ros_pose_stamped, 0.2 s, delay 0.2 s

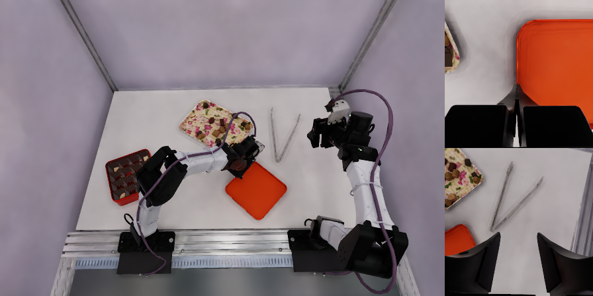R 330 -314 219, 83 23 -51, 26 -97 0, 61. L 265 -39 31, 31 -28 -91, -70 -72 -2, 2. Camera -158 17 966, 50 1 -87, -1 -100 -2
right_pose: {position: {x: 0.3305, y: -0.3140, z: 0.2191}, orientation: {x: -0.862, y: -0.113, z: -0.490, w: 0.067}}
right_gripper: {position: 0.0606}
left_pose: {position: {x: 0.2654, y: -0.0386, z: 0.0308}, orientation: {x: 0.904, y: -0.369, z: 0.203, w: 0.073}}
left_gripper: {position: 0.0018}

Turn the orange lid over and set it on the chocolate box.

right_pose: {position: {x: 0.3343, y: -0.2618, z: 0.2268}, orientation: {x: -0.857, y: -0.125, z: -0.480, w: 0.138}}
right_gripper: {position: 0.0596}
left_pose: {position: {x: 0.3058, y: 0.0284, z: 0.1296}, orientation: {x: 0.878, y: -0.291, z: 0.356, w: 0.134}}
left_gripper: {position: 0.0000}
